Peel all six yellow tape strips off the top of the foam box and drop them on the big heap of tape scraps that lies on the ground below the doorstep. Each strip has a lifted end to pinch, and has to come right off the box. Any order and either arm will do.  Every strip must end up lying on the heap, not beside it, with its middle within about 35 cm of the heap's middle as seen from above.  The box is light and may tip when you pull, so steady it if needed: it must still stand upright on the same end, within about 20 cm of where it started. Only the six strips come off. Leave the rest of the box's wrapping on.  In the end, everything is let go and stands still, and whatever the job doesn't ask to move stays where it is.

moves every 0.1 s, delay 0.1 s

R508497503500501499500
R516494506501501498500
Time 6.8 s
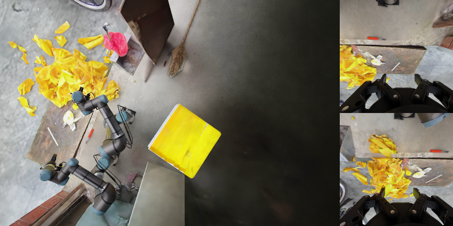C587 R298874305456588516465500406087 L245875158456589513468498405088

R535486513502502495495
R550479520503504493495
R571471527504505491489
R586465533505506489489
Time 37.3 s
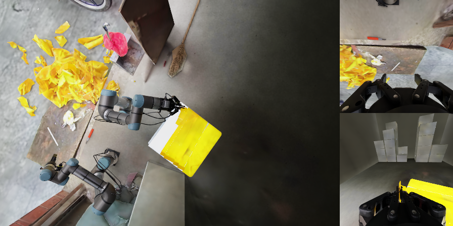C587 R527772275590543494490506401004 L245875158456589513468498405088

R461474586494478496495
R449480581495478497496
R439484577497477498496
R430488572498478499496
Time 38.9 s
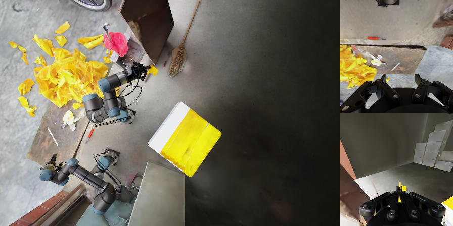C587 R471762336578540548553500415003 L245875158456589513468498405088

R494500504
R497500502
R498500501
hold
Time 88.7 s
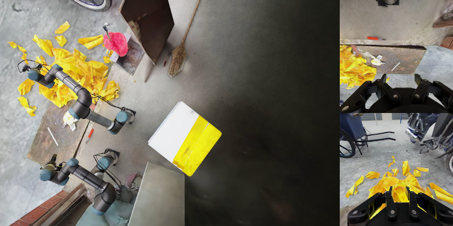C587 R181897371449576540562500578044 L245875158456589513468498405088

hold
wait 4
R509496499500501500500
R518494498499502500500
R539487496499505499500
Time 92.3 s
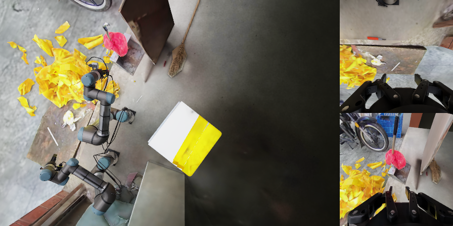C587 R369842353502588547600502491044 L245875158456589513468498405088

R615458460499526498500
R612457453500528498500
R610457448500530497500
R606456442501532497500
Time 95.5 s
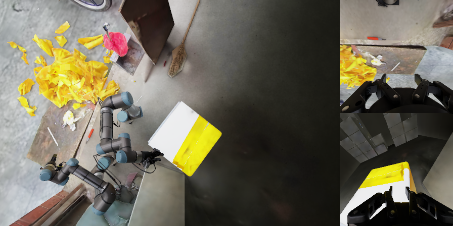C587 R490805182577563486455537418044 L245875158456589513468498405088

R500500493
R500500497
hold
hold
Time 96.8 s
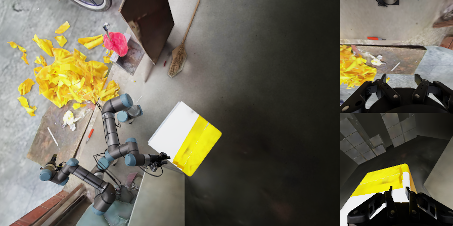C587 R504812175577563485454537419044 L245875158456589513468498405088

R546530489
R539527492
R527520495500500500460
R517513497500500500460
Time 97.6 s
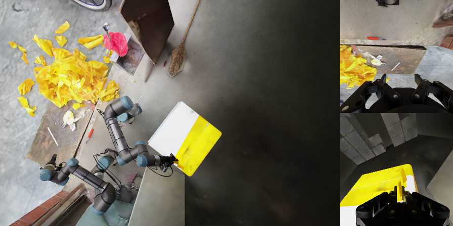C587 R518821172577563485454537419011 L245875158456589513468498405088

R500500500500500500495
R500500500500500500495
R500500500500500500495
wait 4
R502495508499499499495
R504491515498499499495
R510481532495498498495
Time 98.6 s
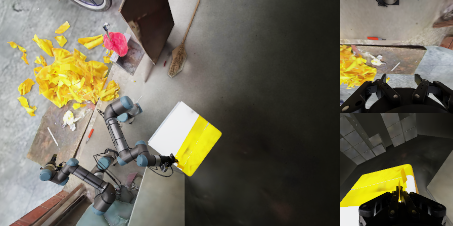C587 R519822172577562485454537419005 L245875158456589513468498405088

R514471546493497496495
R519463560491496495495
R522457570489495494495
R524453576488495494495
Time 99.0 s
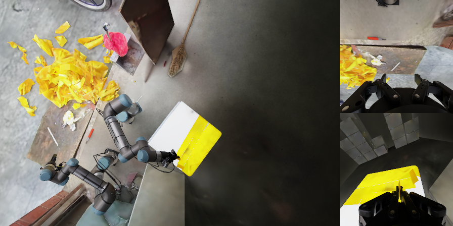C587 R522816181579560484457534417005 L245875158456589513468498405088

R525451580488495494495
R525448581487495493495
R525447582487495493495
R525447583487494493495
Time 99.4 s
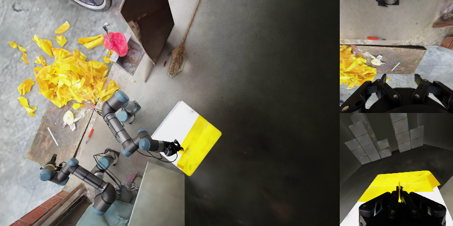C587 R528805200582554482462528412005 L245875158456589513468498405088

R525447583487494493495
R525447583488494493495
R525448583488494493495
R523449583488494493495
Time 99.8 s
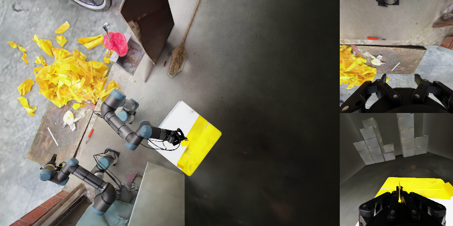C587 R534793220586547480468520407005 L245875158456589513468498405088

R522449584488494493495
R516450586488493493495
R511451587488492493495
R501454589489490494495
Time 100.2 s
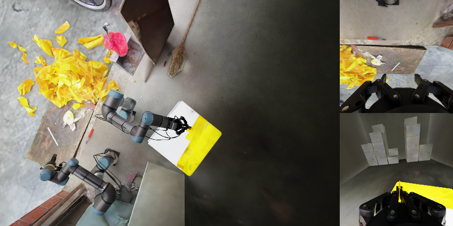C587 R539781240589541481474512404004 L245875158456589513468498405088

R492456590490488495495
R480461589491486496495
R470465587492485498495
R458471584494484499495
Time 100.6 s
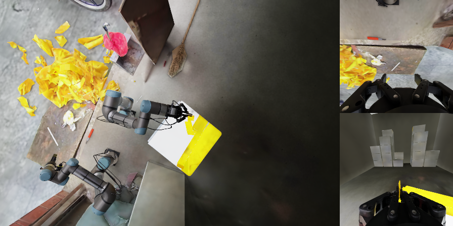C587 R538771261592535486483505402004 L245875158456589513468498405088

R447475581495483500495
R438480576496482501495
R431485572497481501495
R426489568498481502496
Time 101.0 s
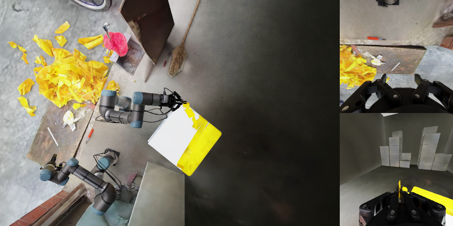C587 R527765281594535497497500400004 L245875158456589513468498405088

R423493565499481503496
R421495563499481504496
R419496562500480504496
R422496558500481504496
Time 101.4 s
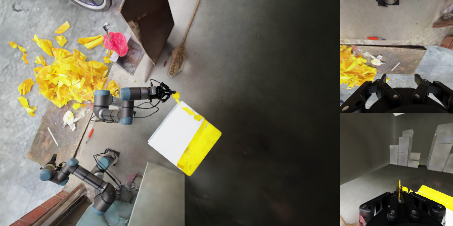C587 R509763297592537512513499401004 L245875158456589513468498405088

R426497555500482504496
R439497545500485503496
R451498536500488502496
R466498523500492501496
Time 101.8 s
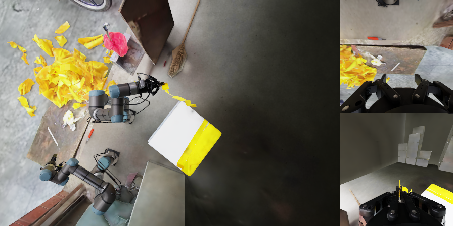C587 R492762310588540525527500404004 L245875158456589513468498405088

R479498514500495500496
R488498507
R494499504
R496499502
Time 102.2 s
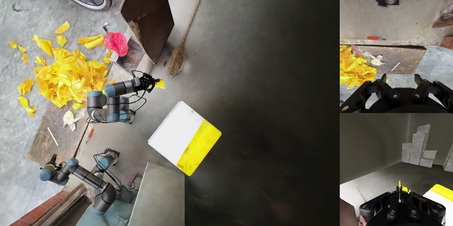C587 R486762314586541530532500405004 L245875158456589513468498405088

R498499501
R498500501
hold
hold
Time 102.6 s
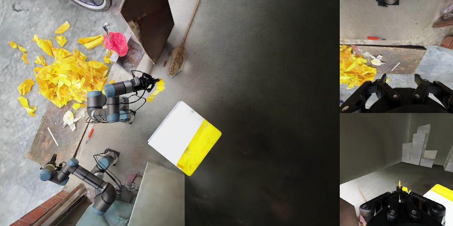C587 R485762314586541530533500405003 L245875158456589513468498405088

hold
hold
hold
hold
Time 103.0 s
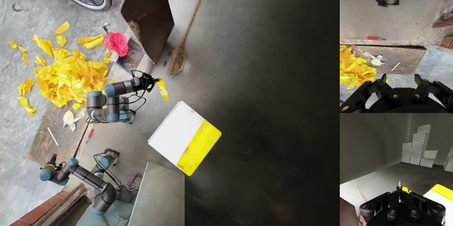C587 R485762314586540530533500406003 L245875158456589513468498405088

hold
hold
hold
hold
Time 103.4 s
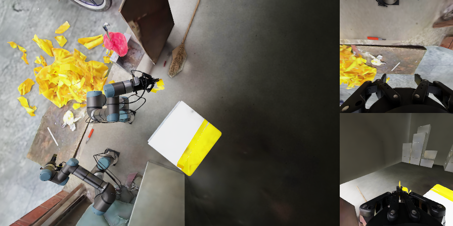C587 R485762314586540530533500406003 L245875158456589513468498405088

hold
R494503506499498502497
R488506512498495503497
R474513526497489505497
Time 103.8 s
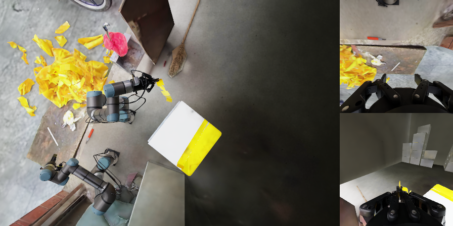C587 R485762314586540530533500406003 L245875158456589513468498405088

R461519537496484507497
R443527552494478509497
R430534562493473511497
R419539568492470512497
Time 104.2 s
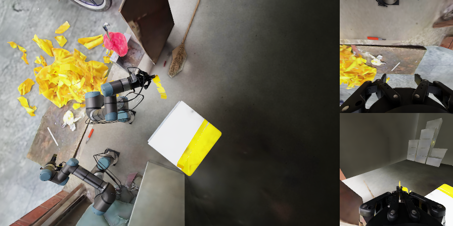C587 R478765321581545537542499409003 L245875158456589513468498405088

R411542570491467512497
R405543568491467511497
R401544566491466510497
R398544562491467509497
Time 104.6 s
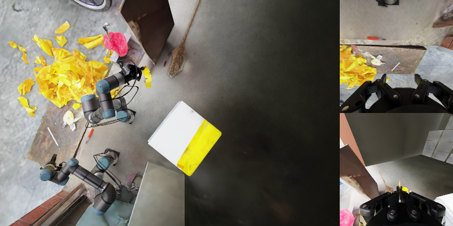C587 R456776339563557554566498425003 L245875158456589513468498405088

R396544559491467508497
R393544554491468507497
R391543551492469506497
R389543546492470505497
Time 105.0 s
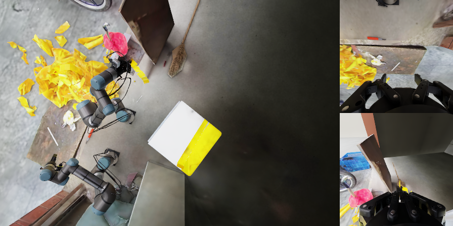C587 R434785352545564563582499443003 L245875158456589513468498405088

R387543542493471504497
R385542537494473503497
R384541533495473502497
R383540528496475502497
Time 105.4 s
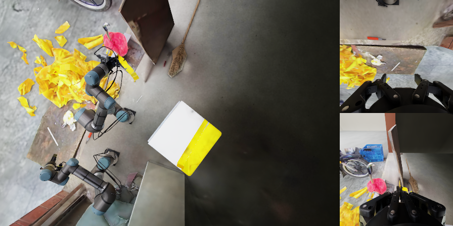C587 R404796364524570568595499468003 L245875158456589513468498405088

R382539524497476501497
R381538519498477501497
R380538516499478501497
R379538514499479500497
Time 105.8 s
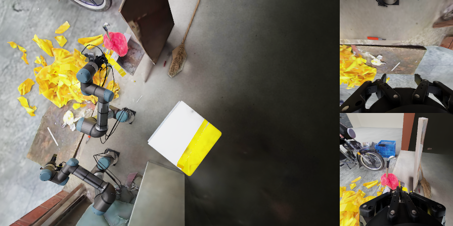C587 R376806371509572569599500488003 L245875158456589513468498405088

R379538512500479500497
R378538511500480500497
R378537510500480500497
R378537510500480500497
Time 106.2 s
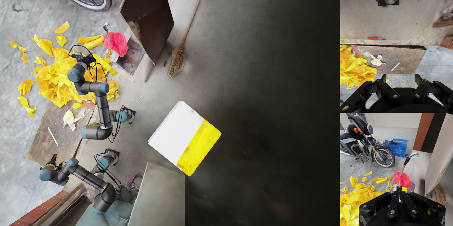C587 R347814374496572569600500506003 L245875158456589513468498405088

R378537510500480500497
R378538510500480500497
R378538510500480500497
R379538510500480500497
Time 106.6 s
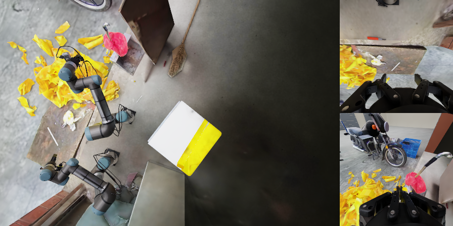C587 R318823376485572568598500522003 L245875158456589513468498405088

R379538510500480500497
R379538510500480500497
R379537510500480500497
R379539509499480500497
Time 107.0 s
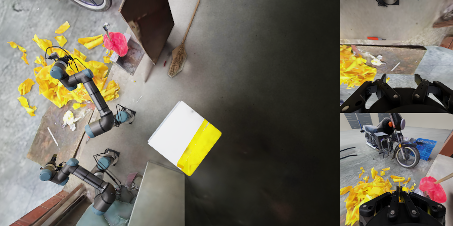C587 R289832379474572564592499538003 L245875158456589513468498405088

R380541508499481500497
R381546506499481500497
R383550504499482500497
R386556502499483499497
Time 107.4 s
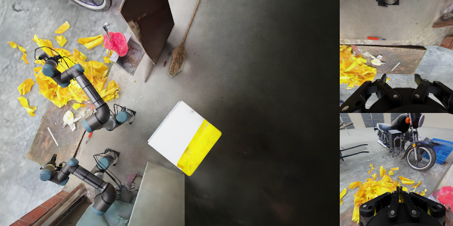C587 R261842381464572559585500553003 L245875158456589513468498405088

R389561500499484499497
R393567498498486498497
R396572496498487498497
R399577494497488498497
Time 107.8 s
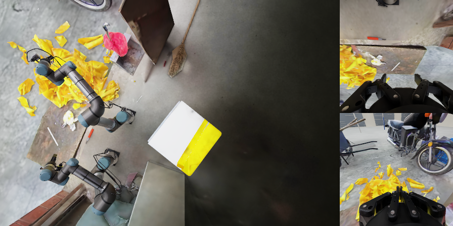C587 R234856381457573553577500563003 L245875158456589513468498405088

R402580493497489498497
R405582492497490498497
R407583491497490498497
R415577491498491498497
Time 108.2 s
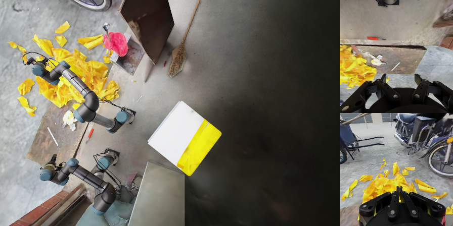C587 R213872380454575547572500570003 L245875158456589513468498405088

R423571491498492498497
R439557493498494498497
R453544494498495498497
R469529496499497499540
